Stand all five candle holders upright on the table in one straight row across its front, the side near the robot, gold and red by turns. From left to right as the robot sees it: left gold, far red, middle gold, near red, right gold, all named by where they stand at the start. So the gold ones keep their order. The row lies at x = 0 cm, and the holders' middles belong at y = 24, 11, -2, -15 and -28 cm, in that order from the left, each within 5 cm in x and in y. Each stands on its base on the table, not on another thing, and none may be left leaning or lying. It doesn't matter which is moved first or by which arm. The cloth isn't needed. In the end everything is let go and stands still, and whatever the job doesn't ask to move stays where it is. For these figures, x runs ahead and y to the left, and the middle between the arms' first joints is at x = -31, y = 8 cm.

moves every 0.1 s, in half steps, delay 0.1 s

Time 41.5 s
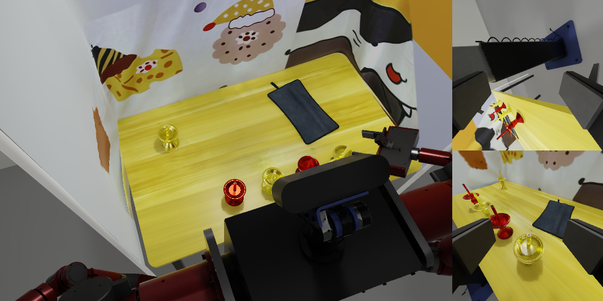C562 R600755391421544543548501587078e654757302 L462780286575567498434575508078e370706239

L617484516475458466500e531572496
L609480520472454465500e537570483
L597478520469454466500e545568473
L583478524468454468500e549560466
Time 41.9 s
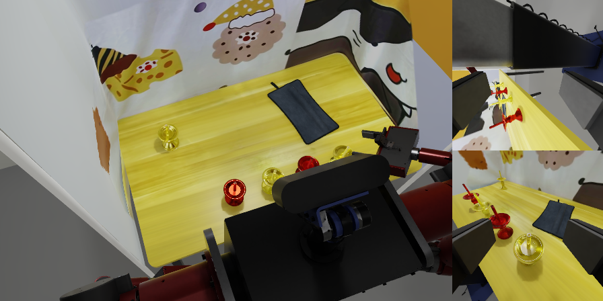C562 R600755391421544543548501587078e654757302 L485777292587548515457586473078e377720238

L568480525468454470500e551552460
L551484524467456474500e551542456
L537488521468462476500e548532457
L525494519473466480500e543524460
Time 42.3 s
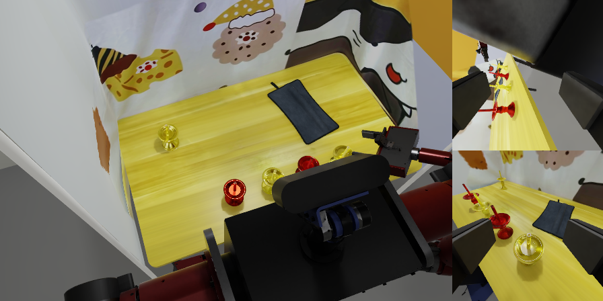C562 R600755391421544543548501587078e654757302 L498774298586536535489581443078e387731230

L516498514478472484500e537514466
L510500508483480488500e526508473
L504500506491488495500e516504484
Le506502494
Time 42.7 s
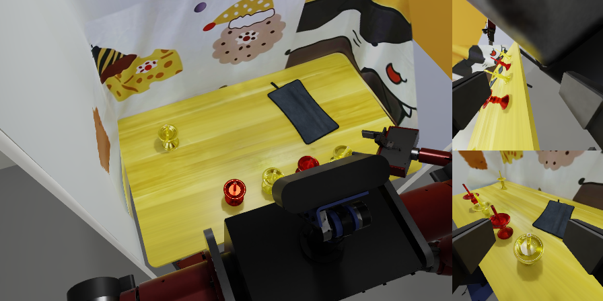C562 R600755391421544543548501587078e654757302 L501773301582534546509572431078e394734223

hold
hold
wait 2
L496502518500494500500e506506500
L483500564503482499500e516522510
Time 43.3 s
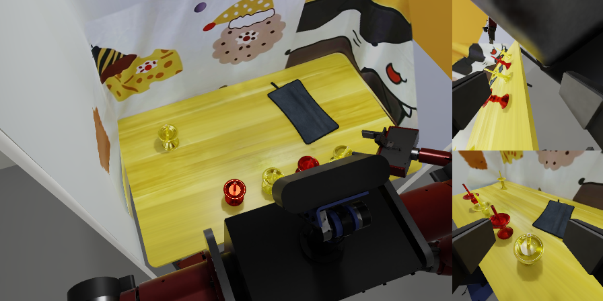C562 R600755391421544543548501587078e654757302 L500773302581534548510572431078e395735223

L465496621506468496500e530540523
L446486672507454492500e546558539
L426470707507440485500e559568558
L404452723507432479500e571572570
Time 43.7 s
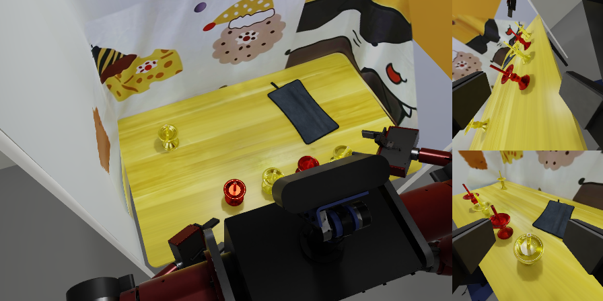C562 R600755391421544543548501587078e654757302 L490772331565529570533572440078e403744229

L387440717504428470500e582568583
L378436699501428460500e590558596
L380438675498430451500e596546604
L394452646493436445500e597532607
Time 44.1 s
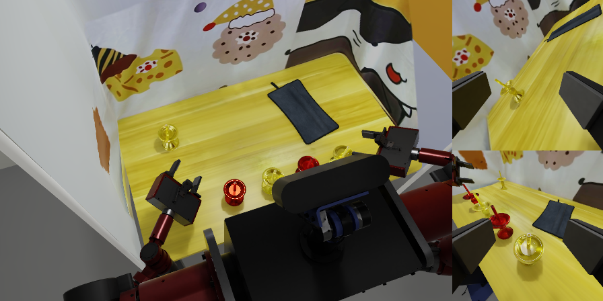C562 R600755391421544543548501587078e654757302 L463762377522519596576558471078e420757247

L421466617491444444500e596516604
L448482590489454444500e591502594
L475494568488464447500e582492583
L499500548488474456500e569488565
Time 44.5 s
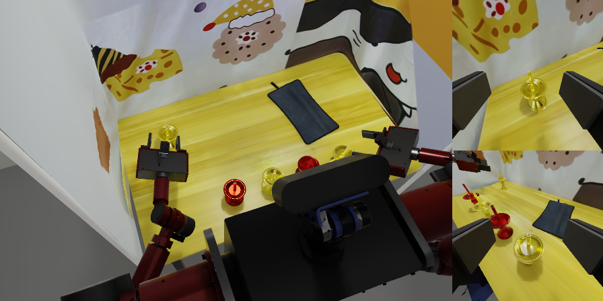C562 R600755391421544543548501587078e654757302 L446758400491525596598520504078e439760268

L512500534490484467500e551486549
L513498519496492482500e531490527
L506498506498496493500e511496510
hold
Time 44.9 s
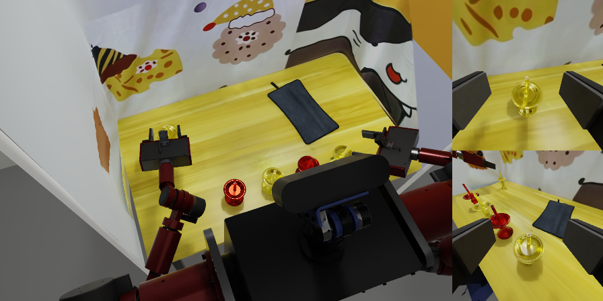C562 R600755391421544543548501587078e654757302 L447758406486534593599500515078e449758277

hold
hold
hold
L499510508500500500477
L497518516500502500477
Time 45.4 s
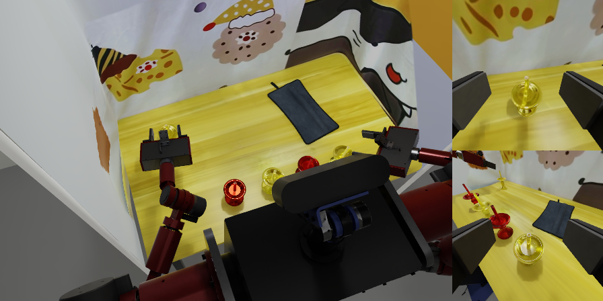C562 R600755391421544543548501587078e654757302 L447759406486534593599500515071e449758277

L496520518500500500492
L496520520
L498520518
L496520518
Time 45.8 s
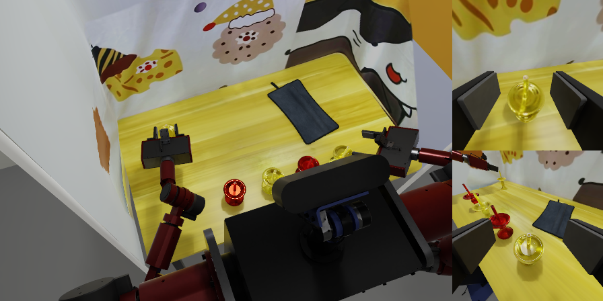C562 R600755391421544543548501587078e654757302 L447763410486534593599500515057e448757280

L496520518500500500475
L496518518500500500475
L496518518500500500491
L499516516
